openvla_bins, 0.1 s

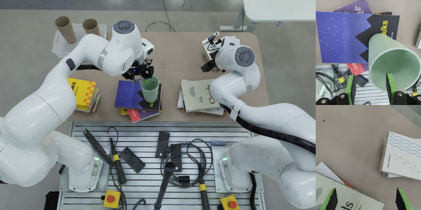R 258 -211 1114, -11 -16 98, 83 -56 0, 87. L -80 -110 1043, 7 39 92, 100 -3 -7, 48. Camera 1171, 0 -40 -92

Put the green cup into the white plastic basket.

128 128 128 128 128 128 254 128 129 131 128 128 128 140
